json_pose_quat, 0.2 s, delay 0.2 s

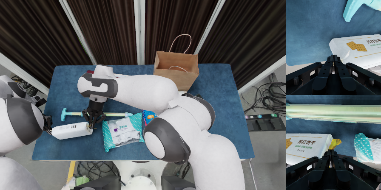R 365 251 60, -72 29 -63, -18 -96 -23, 1. L 333 462 66, -55 -45 -71, 31 -89 32, 1. Camera 182 -27 874, 40 1 -91, 0 -100 -1
{"right": {"position": [0.365, 0.251, 0.060], "rotation": [0.144, -0.901, 0.034, 0.407], "gripper": 0.001}, "left": {"position": [0.333, 0.462, 0.066], "rotation": [0.209, 0.919, 0.098, -0.319], "gripper": 0.001}}

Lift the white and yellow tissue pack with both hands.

{"right": {"position": [0.361, 0.230, 0.074], "rotation": [0.135, -0.902, 0.035, 0.408], "gripper": 0.000}, "left": {"position": [0.334, 0.486, 0.081], "rotation": [0.200, 0.926, 0.079, -0.311], "gripper": 0.000}}
